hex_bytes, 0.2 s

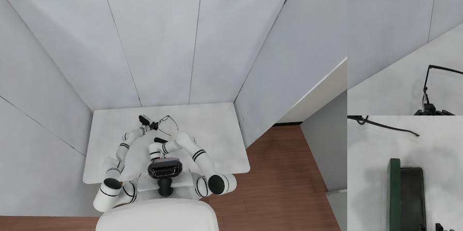R -94 1307 362, 6 99 16, 94 0 -33, 21. L -143 1286 633, 44 67 60, 78 4 -62, 1. Camera 1363, -1 88 48, 100 1 0

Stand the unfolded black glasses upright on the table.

8057F67FB8008008009E180580A80C8018127E5FFF
